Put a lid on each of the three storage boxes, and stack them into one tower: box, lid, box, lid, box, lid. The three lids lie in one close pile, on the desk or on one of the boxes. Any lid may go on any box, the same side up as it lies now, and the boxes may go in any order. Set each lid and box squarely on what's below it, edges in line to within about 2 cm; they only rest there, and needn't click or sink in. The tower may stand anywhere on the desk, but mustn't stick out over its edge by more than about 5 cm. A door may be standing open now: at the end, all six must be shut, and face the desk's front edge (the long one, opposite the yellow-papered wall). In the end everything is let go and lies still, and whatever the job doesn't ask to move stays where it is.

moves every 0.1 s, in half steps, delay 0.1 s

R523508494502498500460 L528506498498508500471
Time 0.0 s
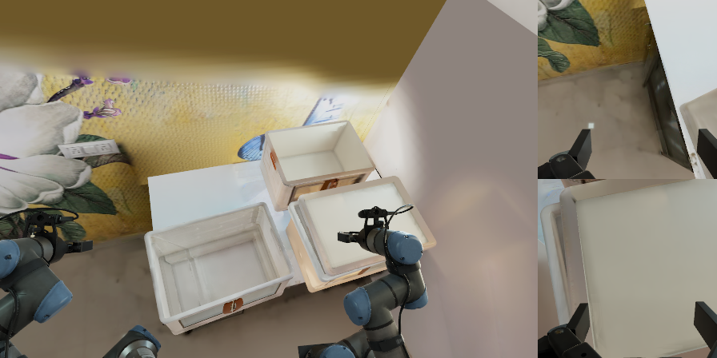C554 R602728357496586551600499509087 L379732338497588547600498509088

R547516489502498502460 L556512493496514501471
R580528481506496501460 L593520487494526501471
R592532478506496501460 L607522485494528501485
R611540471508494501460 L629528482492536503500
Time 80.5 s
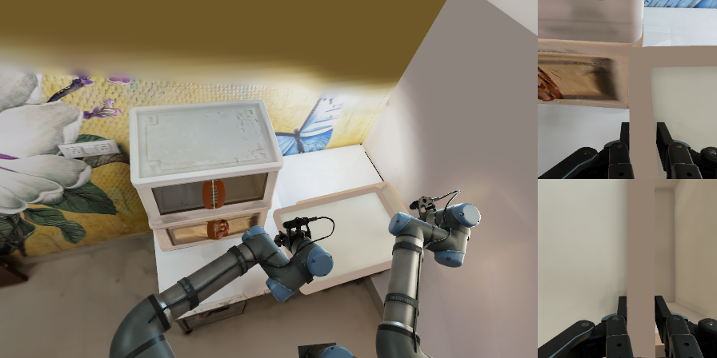C554 R662751370495596526596497529025 L542754365483576563595497530025

R377492440 L378494456
R374490447500504498490 L375492465500506498490
R373492451500504500490 L374490469
R370492456500506500490 L370492474502504498490
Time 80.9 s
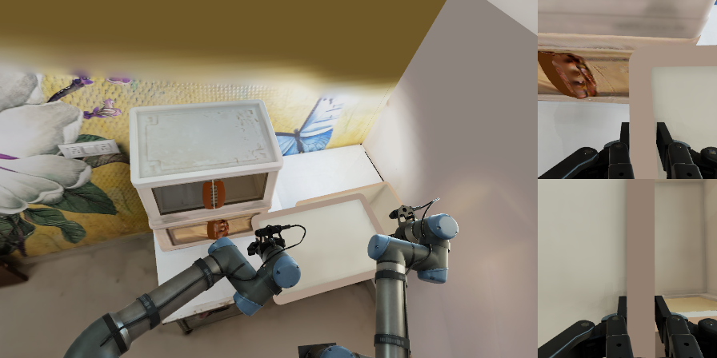C554 R640750360496596526596496527025 L519754358485577563596497527025

R368494460 L369492476500504498490
R367496464 L369496476
R367498466500502498490 L369498476500502498490
R367502468502502498490 L370508472503500495490
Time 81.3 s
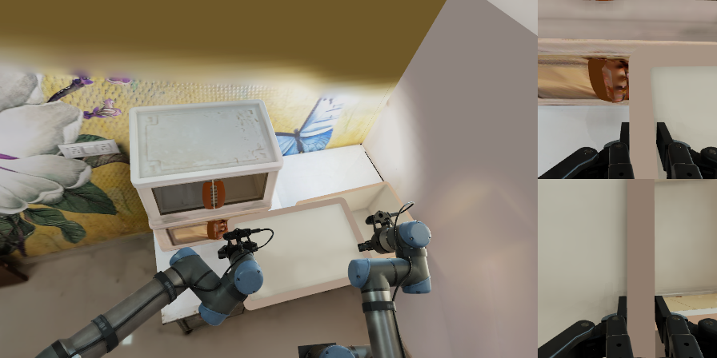C554 R613749352498596526597496525025 L492754352487577563597496525025

R368504470503500495490 L370512470
R372514469 L373522465505500495490
R374520471504496497490 L375530463506498497490
R380536472504496497490 L380546460506496497490
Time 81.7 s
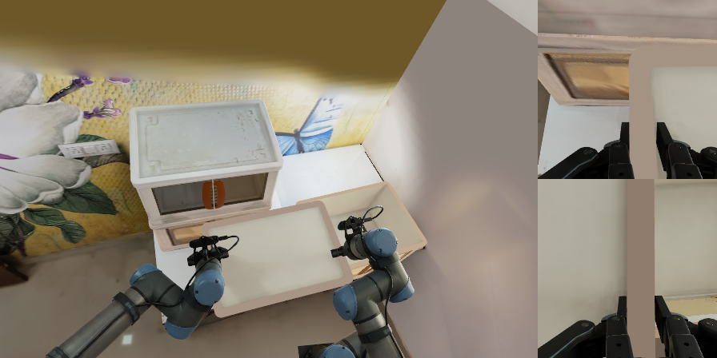C554 R590752347499596528596493526025 L469759346488575565596493526025

R384546472506496497490 L384554459506496497490
R395568474 L395572464
R403584477504498499490 L404582466
R425604483 L424596478500498502490
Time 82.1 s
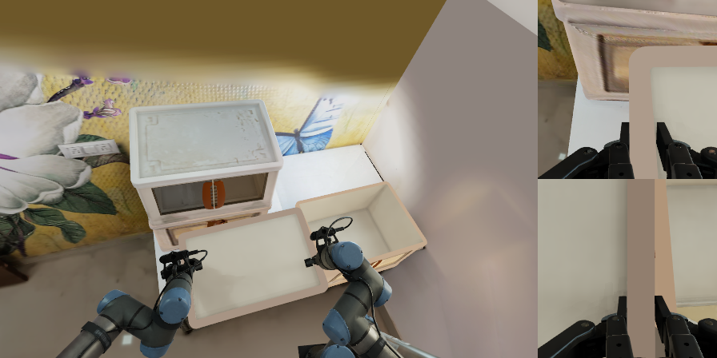C554 R573763343500595530596491527025 L452771340488574566596491527025

R437616486501500504490 L437602486
R456626491 L455606497499500504490
R462630492497502507490 L462608502497502505490
R473632496497502505490 L473608506497502507490
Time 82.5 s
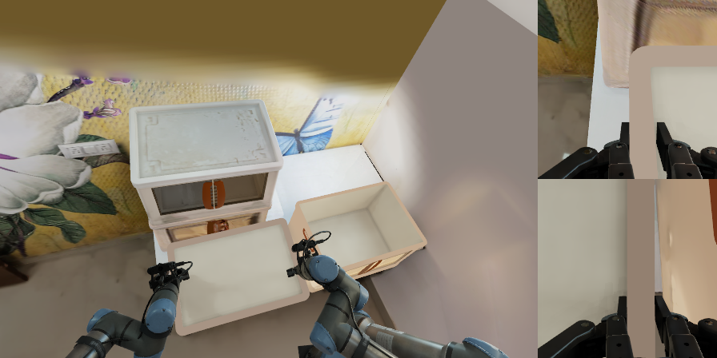C554 R564785340498595530596493527025 L443790338487574565596493527025

R476634500495504507490 L475610510497502507490
R476634504495502505490 L478610512497502505490
R475632506495502507490 L476610514495502505490
R475622510 L476604514494502503490
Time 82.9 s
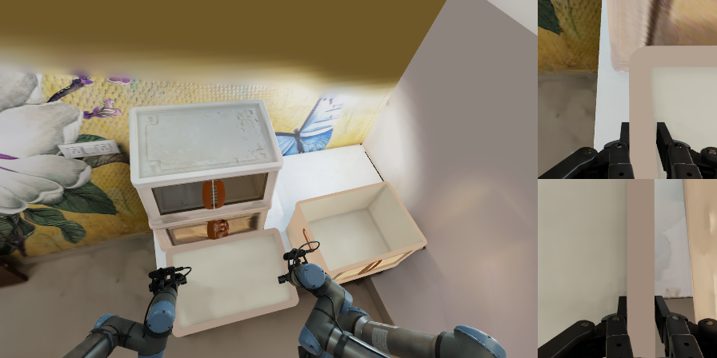C554 R559809341495596527597498526025 L438810340485575564597497526025

R476610512497500505490 L476596514497502505490
R476588514 L478580512496500503490
R478574512 L479570509
R485540508 L487538506
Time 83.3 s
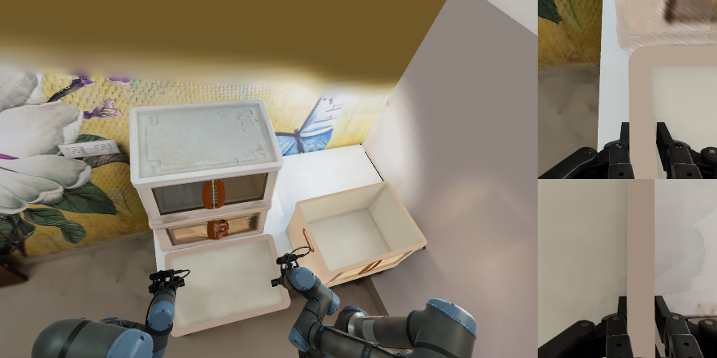C554 R555826343493597525597500526025 L434825342483577562597500526025

R492516503 L494518503
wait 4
R498506502 L500504500
R498514502 L500510498
R498518500500500502490 L500512498500498502490
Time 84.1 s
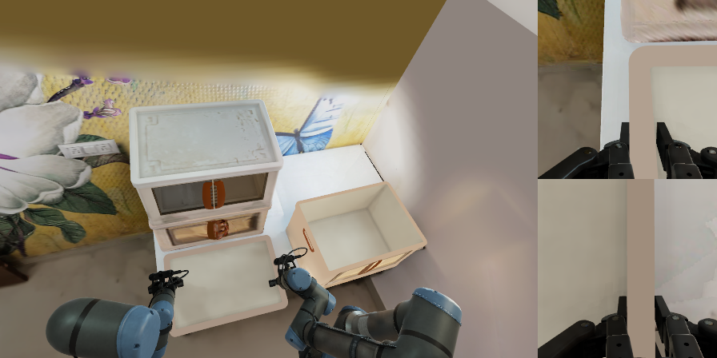C554 R554830343493597525597500526025 L433828342483577562597500526025

R500516500 L502510498
R500508500500498502533 L502504500500500502534
R500502500500498502533 L502500502502500500534
R500498500500500500533 L502498502502500500534
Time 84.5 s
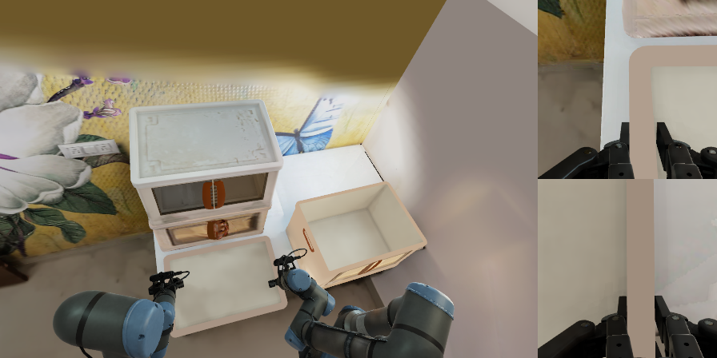C554 R554831343492596526596501527040 L433829342482576562596501526038

R502500500500502500524 L500500500500500500526
R502502500500500500512 L498500500500500500514
hold
hold
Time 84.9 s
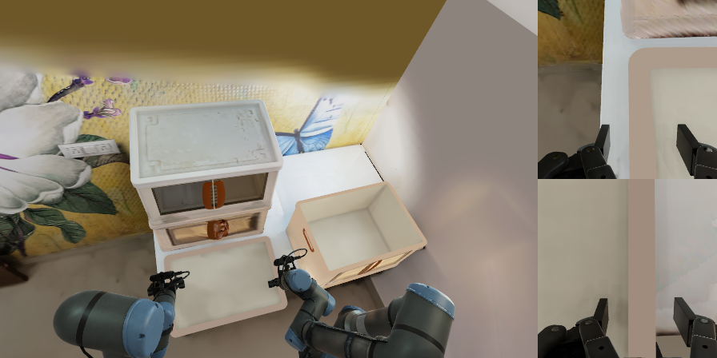C554 R554831343492596526596501527058 L433829342482576563596501526058

hold
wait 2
R500468500 L502474500
R500438502 L502448500
R495394509503498504500 L521428507
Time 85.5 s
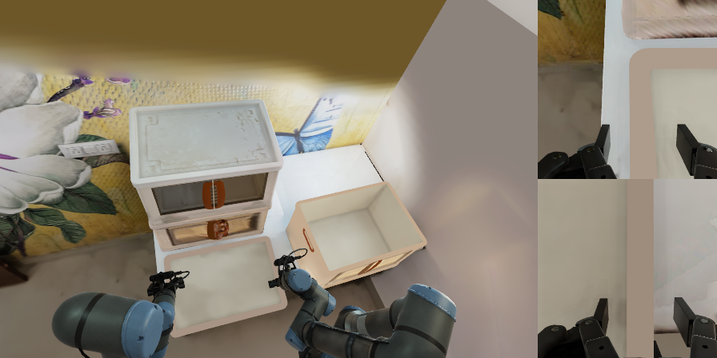C554 R554827343492596525596501526058 L433825342482576562596501526058

R492380513505496505500 L541430514504500501500
R491356520509492509500 L572434521506500501500
R492348526512492510500 L587438525508500501500
R501340532516490514500 L604442528510500500500
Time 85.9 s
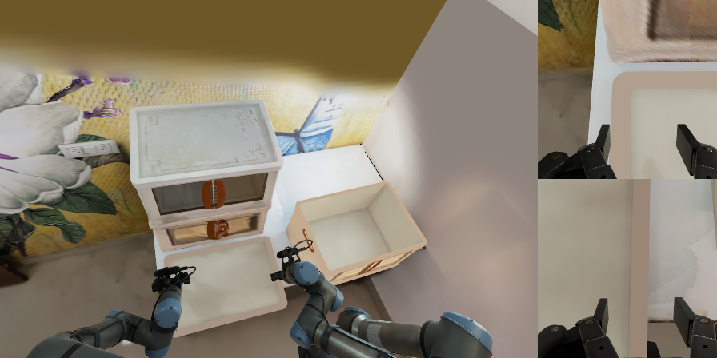C554 R553799347486594530595504531058 L446812345482574565596501527058

R505340534516490514500 L610444529510500502500
R526344536518490513500 L624442531510500502500
R536348539518490513500 L633438532510500502500
R567366542520492513500 L641434533510500502500
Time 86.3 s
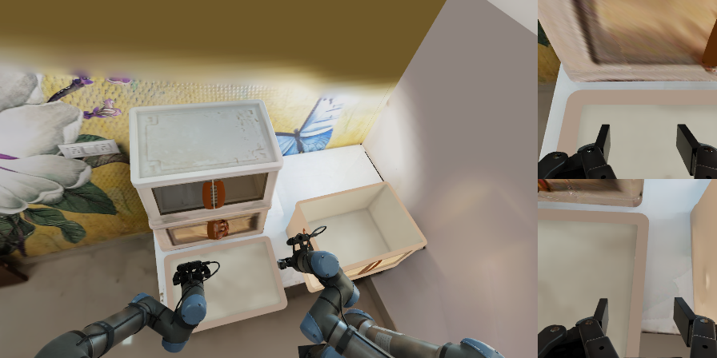C554 R557775353477589538593508536058 L465803350481570569596500527058

R582380544520494511500 L640432531510500502500
R611408547522498509500 L642430530510500502500
R623422548522498509500 L642430528510498502500
R643448547521500507500 L640432527510498502500
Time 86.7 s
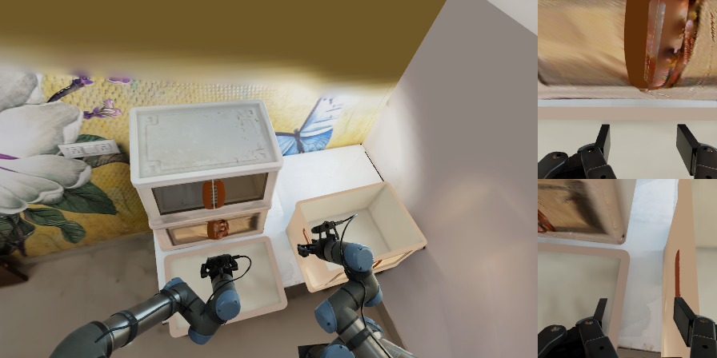C554 R574757361471582549591509540058 L491791355479565573596500527058

R649462548521502505500 L634434526510498502500
R653482547521504505500 L627440523510498502500
R655492545521506505500 L623442521510498502500
R654502543519506503500 L618446520509498503500
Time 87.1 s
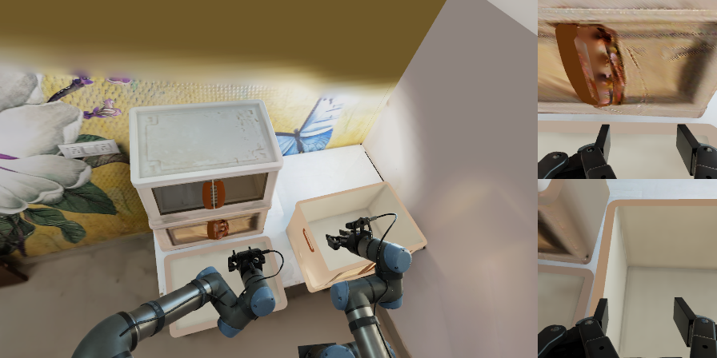C554 R605752370469573561592506539058 L517778360477559577596500529058

R656506540518506501500 L614448519509498503500
R656508540517504503500 L612450519509498503500
R658510538519504503500 L610452517510498502500
R657512536519504503500 L610452517509498503500
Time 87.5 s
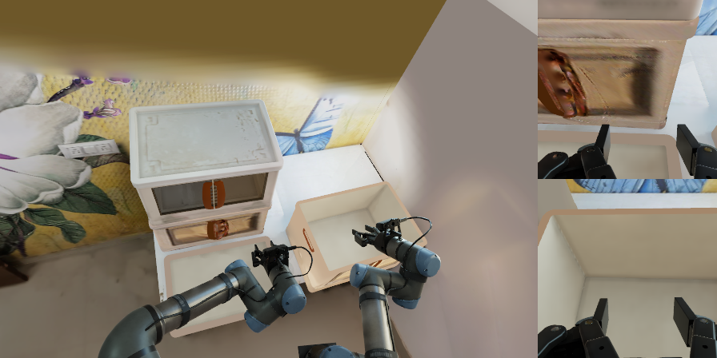C554 R633754377470566569593504536058 L537769364475554580595500530058

R657514534519506503500 L610454515509498503500
R657512532519506505500 L610456515509500503500
R657512532521504505500 L610458515510500502500
R656512528521504503500 L607466514510500502500
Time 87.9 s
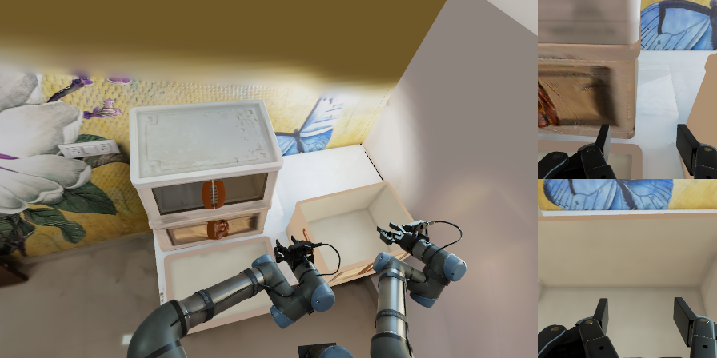C554 R658756382471557577594502534058 L554762366474550583595500530058

R656512528521504503500 L605474514509498503500
R641512524517504503500 L595488511507498503500
R629512522517502503500 L587494511507498503500
R606512518513502504500 L570504509507500503500
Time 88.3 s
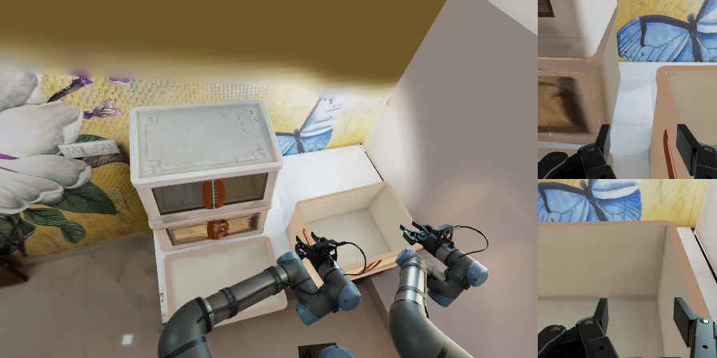C554 R684758387472547583595501532058 L571759368472545585595500531058

R594512516513502504500 L562508509507500503500
R554508510507500503500 L535508505
R523502505 L516504501
hold
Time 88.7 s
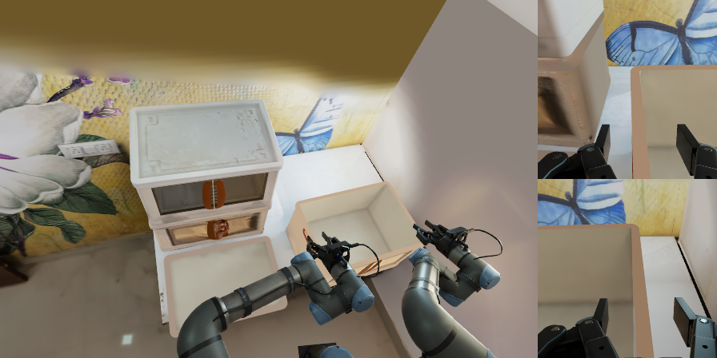C554 R696760389471542586595501532058 L579760369472542586595500531058

hold
hold
R500518500 L500520498
R500538500502500498500 L502538498
R500552500 L502550498
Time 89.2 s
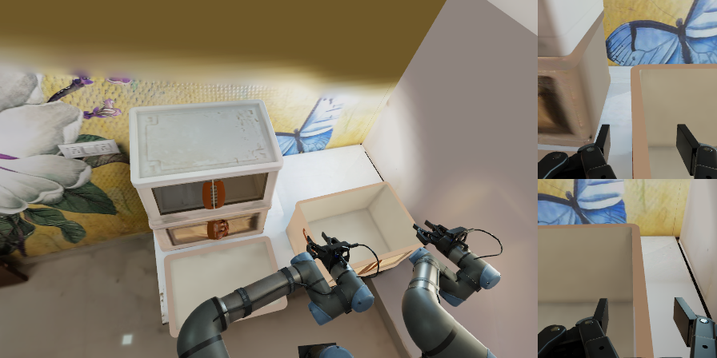C554 R696764389471542586595500532058 L579764369472542586595500531058

R500550500 L504548497
R500540500 L502538498
R500532500 L502532498
R500518500 L500518500
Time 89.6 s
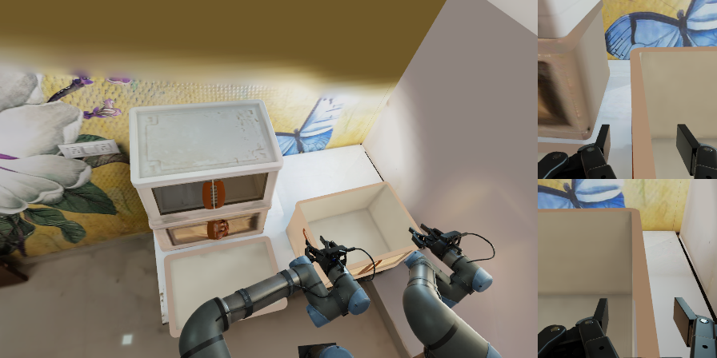C554 R696770389471542586595500532058 L579770369472542586595500531058

R500510500 L500512500
R500506500500502500486 L500504500500500498486
R500506500500502500486 L500504500500500500486
R500504500500500500460 L502504500500500500460
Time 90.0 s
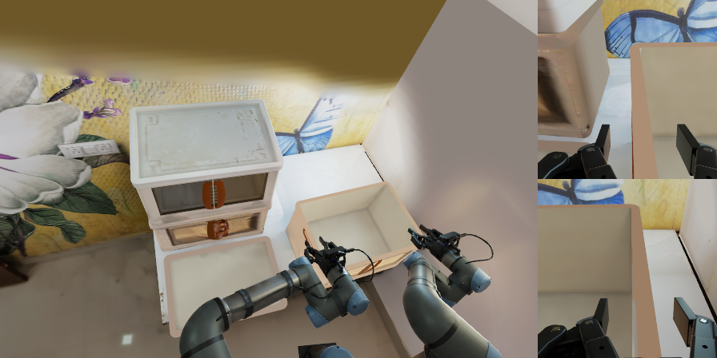C554 R696771389472542586595500531044 L579771369472542586595500531045

R498502500500500500460 L500498500500500500460
R500498500500500500460 L500500500500500500460
R500498500500500500473 L500500500500500500471
R500498500500500500488 L500498500500500500485
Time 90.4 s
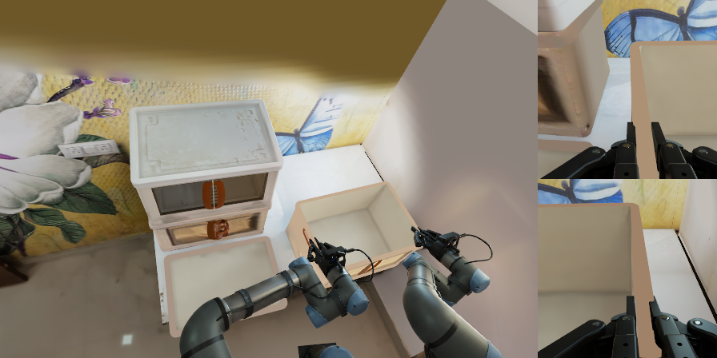C554 R696771389472542586595500531012 L579771369472542586595500531012

R500498500500500500489 L500498500500500500489
R500498500500500500489 L500498500500500500489
L500498500500500500489
hold
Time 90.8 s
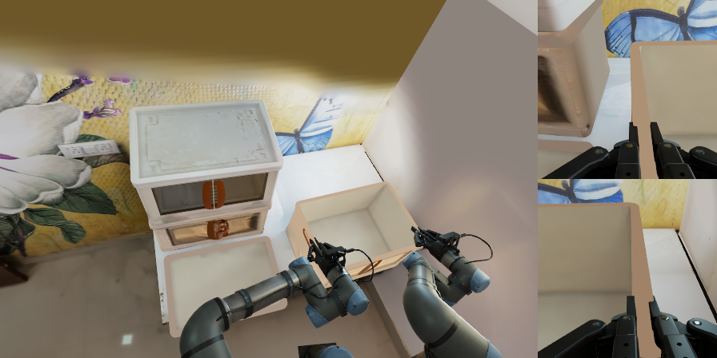C554 R696771389472542586595500531012 L579771369472542586595500531012

hold
hold
R500478500508500501490 L500476500508500501490
R500456500517500503490 L500456500516500501490
R493424493521502503490 L492424499521502503490
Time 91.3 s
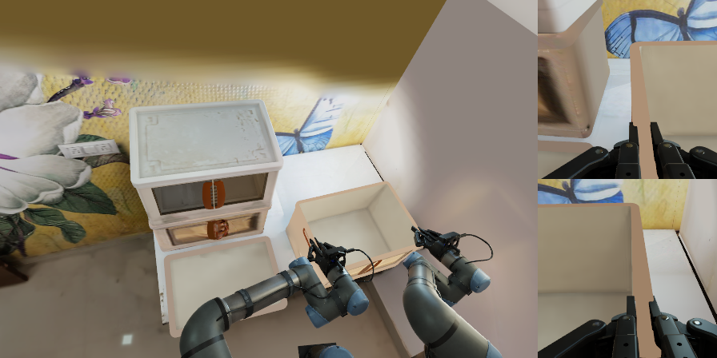C554 R696766389472537589595499531012 L579766369471537588595499531012

R486414486515502504490 L486412498514502502490
R475394471506504501490 L472394492506504501490
R468384463500506500490 L466382487500506498490
R463376455496506499490 L459376482496508499490
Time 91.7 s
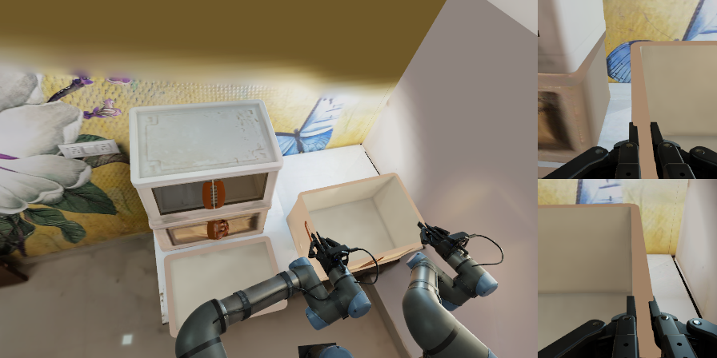C554 R692747384474533591596499528012 L575748367474534590596499528012

R464380453493506497490 L460380480493506497490
R464380449494506499490 L461380474494506499490
R465380447496506499490 L463382469496506499490
R467380442 L464380461
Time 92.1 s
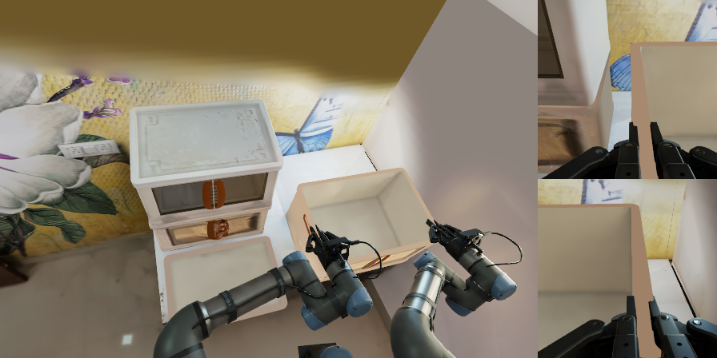C554 R686729376478537590597499524012 L569729364477537590597499525012

R467382442502504498490 L467384457
R466382438 L464384453502502500490
R464384441504504499490 L462380453504504499490
R459382444 L458380450504504499490
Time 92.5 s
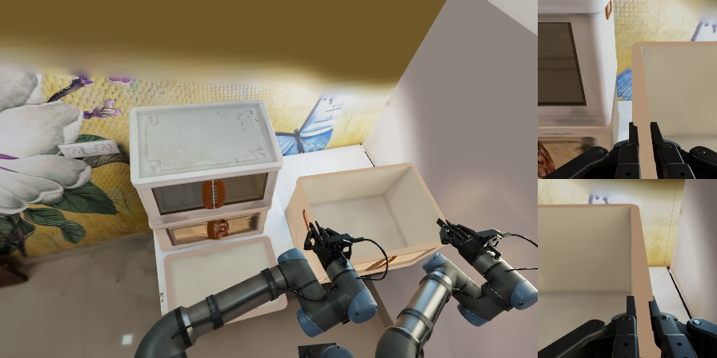C554 R680708365480536591597498522012 L562708356479536591597499523012

R455384448504502501490 L454382454
R447382456 L445380462502502500490
R444384462 L443380470
R435384472 L434380478
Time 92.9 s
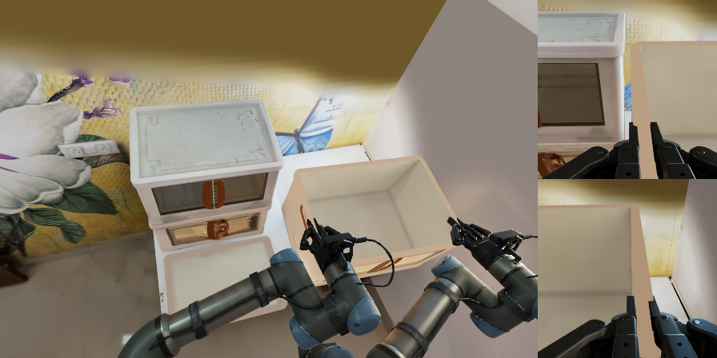C554 R670685356481535592598499521012 L552685348481535592598499521012

R433386476498502500490 L433382484
R428388477 L427386487498502500490
R427388475498504498490 L427388485
R426390469 L426390479498504500490
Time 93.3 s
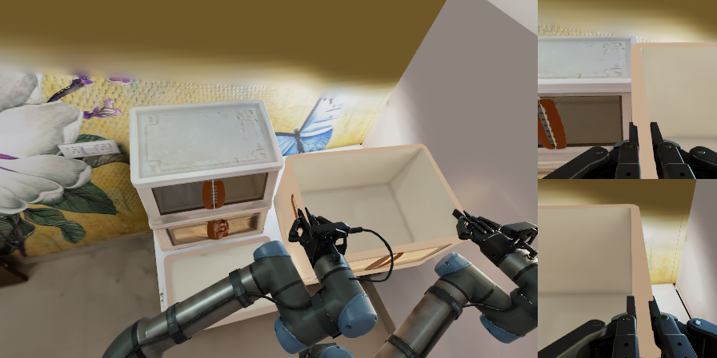C554 R657665352482536592598499520012 L540665345481536591598499520012

R427392463498504500490 L425390473
R429396450 L430392464500504500490
R431398444500504502490 L431394460
R434400438504504499490 L432396454502504500490
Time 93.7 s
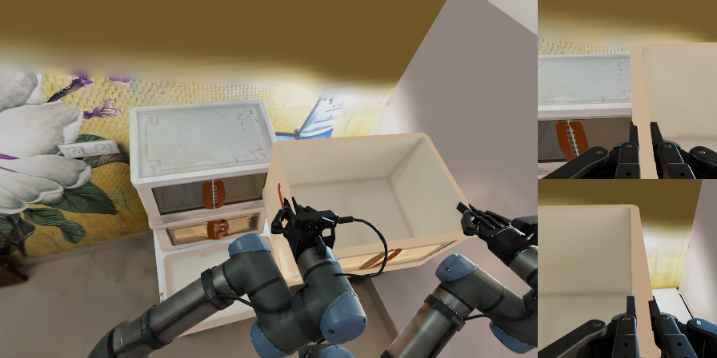C554 R646648344484536592598500518012 L529648340483536592598500518012

R434400438506504499490 L432396452504504499490
R431400450506502501490 L431394458506504501490
R429398462506500501490 L428392467508502501490
R434416520508496501490 L434412508508498501490
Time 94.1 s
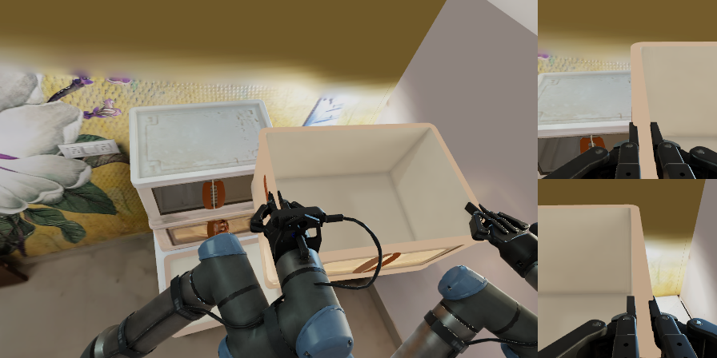C554 R632628335485532593599499516012 L515627332485533593599499516012

R444436569508494501490 L442434545508494501490
R451464617506492501490 L450462581506490501490
R455478624502492500490 L455478588504490501490
R453492627500492500490 L452492595500492500490
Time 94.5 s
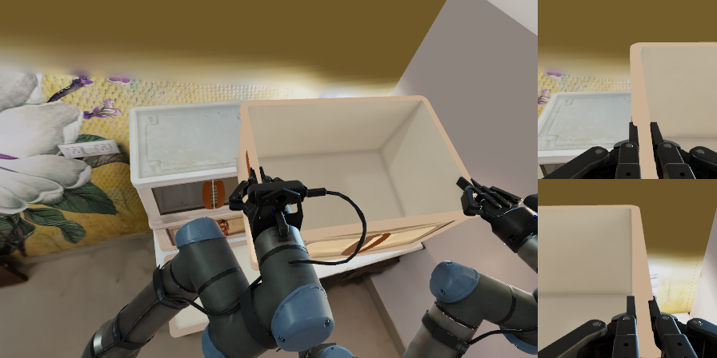C554 R624621350481529594598499520012 L506620343481530594598499521012

R446494624500494500490 L448492595500494500490
R433492618500494500490 L436492593500494500490
R427492613 L427490590500494500490
R413490603498496500490 L414490584496496501490
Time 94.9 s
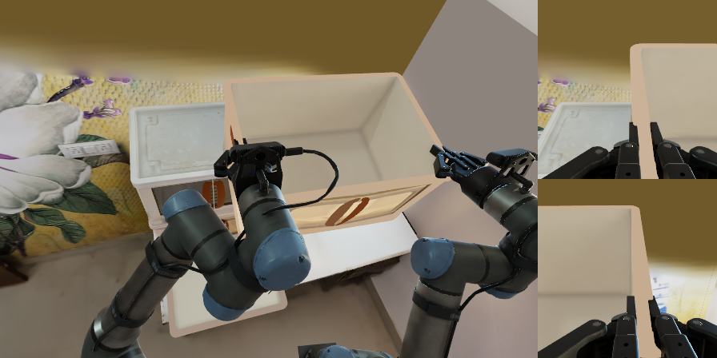C554 R613620372477530593597499524012 L496618360477530593597499524012

R403488592 L405486580
R393484581496498501490 L394482573496498501490
R388486576 L389482570
R386486571494498499490 L385484565496498499490
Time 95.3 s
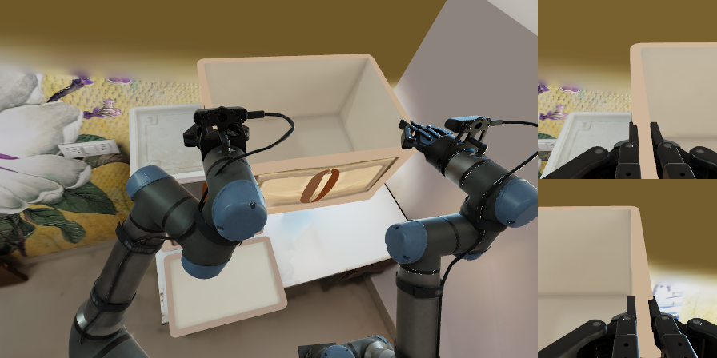C554 R595618387476532592597500525012 L478616374476532591597500526012

R383488565 L382484561
R380490561496500499490 L380488559496500499490
R377494558496500501490 L377488556
R377496554 L377494554496500501490
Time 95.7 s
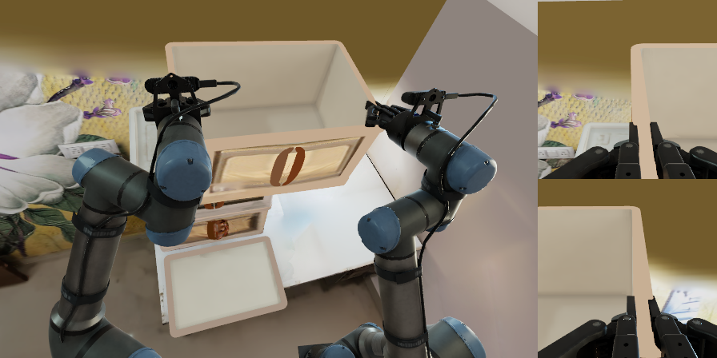C554 R571616399476535591597500526012 L454614386476535591597500526012

R377500554 L376496552
R376504550498500498490 L376504550
R376508552 L376510548
R388514546 L387516542500500498490
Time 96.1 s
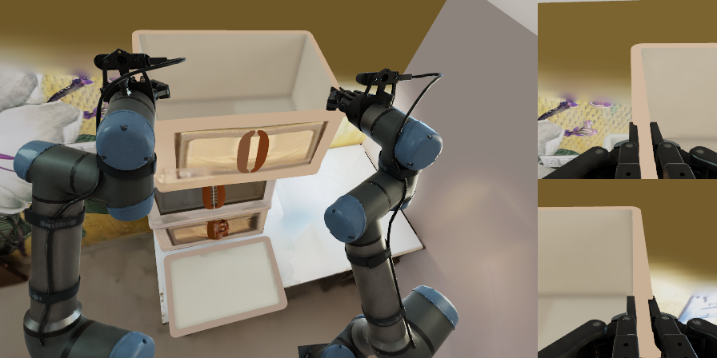C554 R551616407476536590597500526012 L434615394476536590597501526012

R397518542 L397518538
R418518535502500498490 L418520531
R430516531 L429520525504498499490
R460510518 L461512512
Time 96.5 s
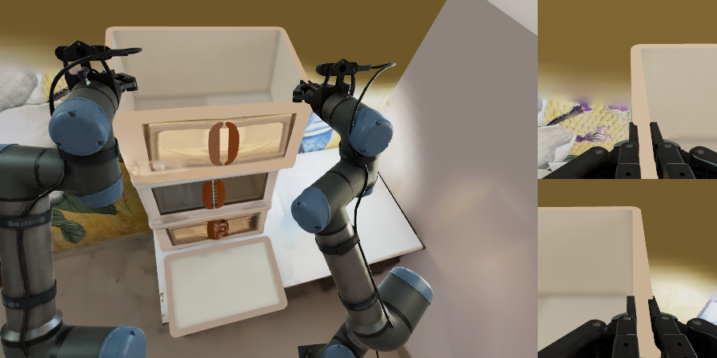C554 R535619413476536590597499526012 L418618400476536590597500526012

R483504509 L483504505
hold
hold
hold
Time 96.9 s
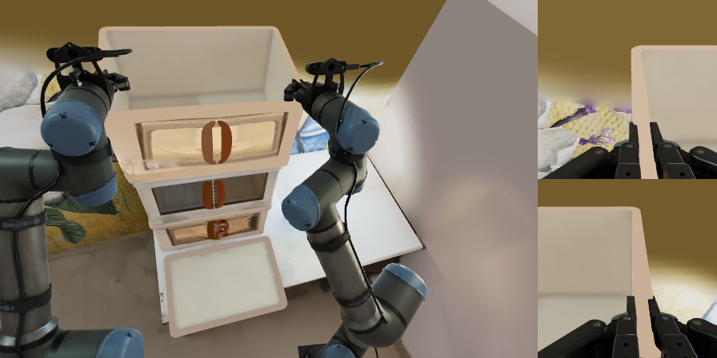C554 R533620414476536590596499526012 L416619400475535590596499526012

hold
R496510515 L498510512498500498490
R492520530498500500490 L494520523496500499490
R490528538494498501490 L490526530494500499490
R489526534494498499490 L490524528494498501490
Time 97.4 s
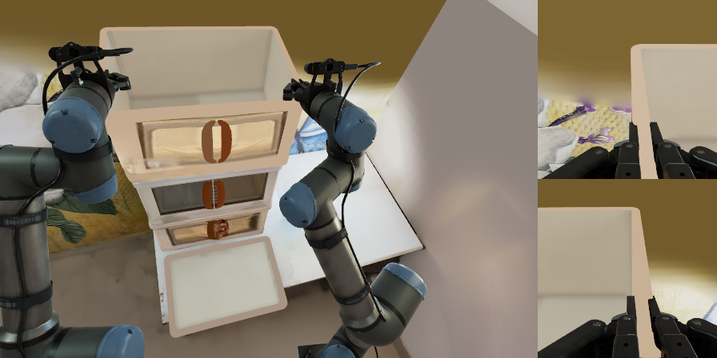C554 R532622418476537590596500526012 L415621403476537590596499526012

R494522525 L494518523
R493516521498500498490 L495516519496498501490
R496508513498500500540 L498508510498500498540
R497504507498500500540 L499504504498500500540
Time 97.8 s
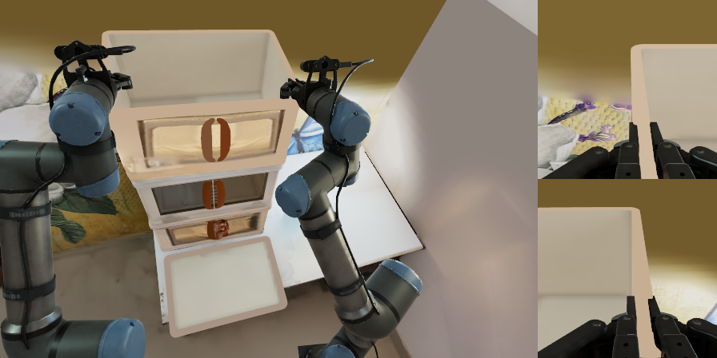C554 R531625422475538589596500527012 L414624407475539588596500527012

R498502500498500500540 L498500500500500500540
R498504500498500498536 L498504500498500500537
R498504500498500498523 L498504502500500500525
R496508503500500498511 L500504500500500500513
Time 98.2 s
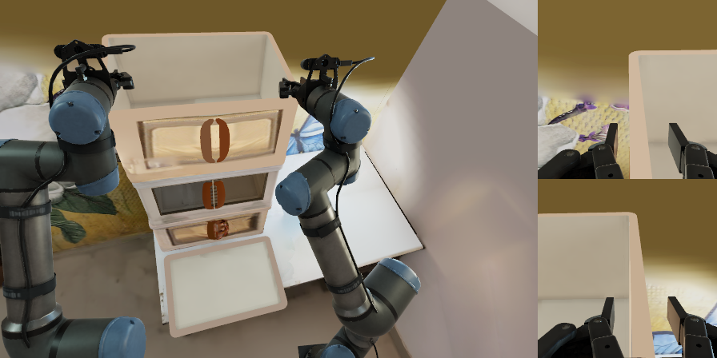C554 R532625422476539589596500527058 L414624407475539589596500527057

R496506503 L500504502
hold
hold
hold
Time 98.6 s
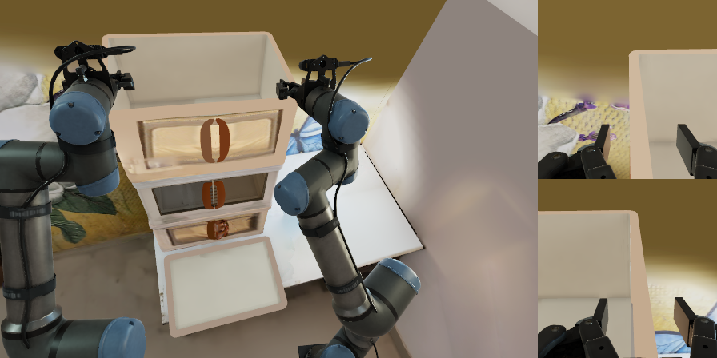C554 R531625422476539589596500527058 L414624407475539589596500527059

hold
hold
R508488472500500500529 L506486475
R514474447500500500529 L514474447
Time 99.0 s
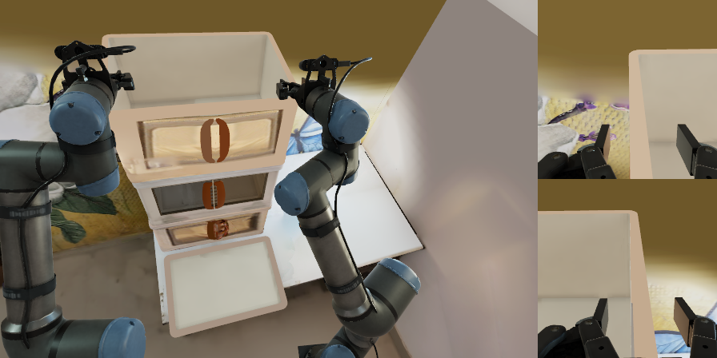C554 R532624420476539589596500527065 L415623405475539589596500527059

R525458411500500500529 L524456409
R527450401500500500516 L530448392
R520454410502500502500 L536454367495504497500
R509460430505500503500 L538466354493508495500
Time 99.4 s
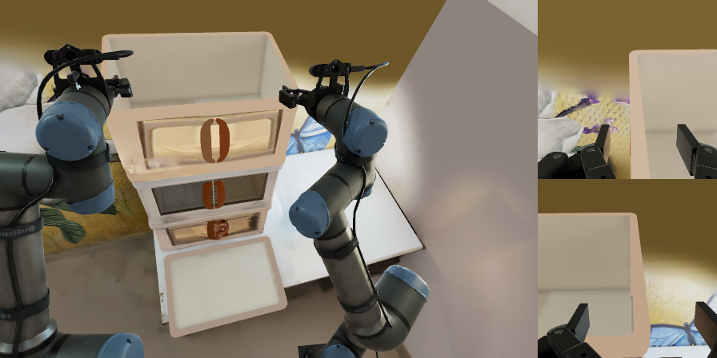C554 R535617404475538589596500527088 L420615385476541588597500526059

R493476453509500503500 L541510350489510494500
R482484460509500503500 L541546360487510494500
R471498468508500501500 L535600389481506493500
R467504469507500503500 L527624415481504493500
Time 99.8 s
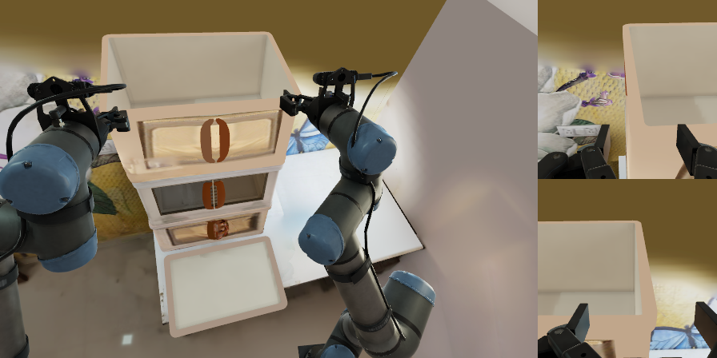C554 R532614398475534591596500527088 L426622363482548586598499521059

R463512473506500501500 L520650446481502493500
R462514478 L516654457483500495500
R462514480504500501500 L513656470481500497500
R462516480 L512660474481498497500
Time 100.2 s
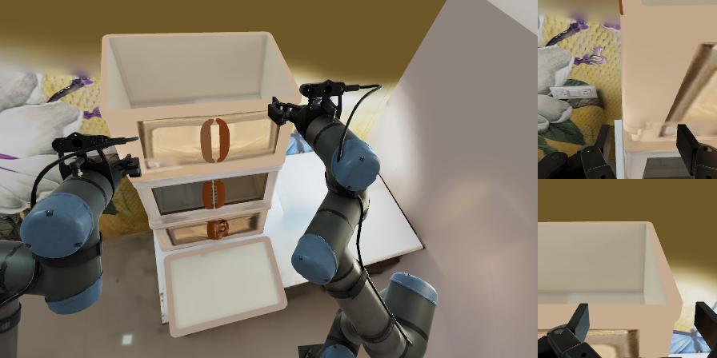C554 R525617393475531591596500527088 L430650355484559579598498521059

R464516479 L509658480483498497500
R465516481502500502500 L509660480483498497500
R465516483504500501500 L509658480483498497500
R465518485 L509660480483498497500
